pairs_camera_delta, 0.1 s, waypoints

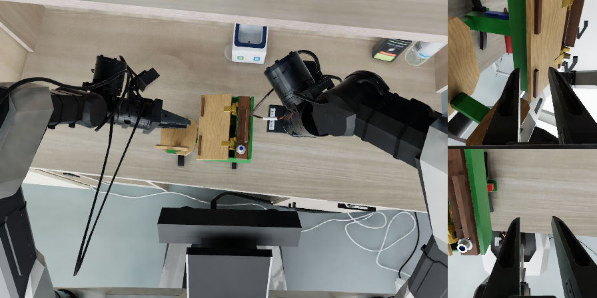R 130 -55 634, -2 -5 100, 100 7 3, 27. L -88 -56 691, 90 15 41, 43 -17 -89, 23. Camera 830, 0 -23 -97

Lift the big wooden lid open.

R: position x=+1 y=+0 z=+0 rotation rx=+0.3 ry=+0.3 rz=+0.2 grip=+1 | L: position x=+5 y=+1 z=+3 rotation rx=+0.0 ry=-0.2 rz=-0.1 grip=+1
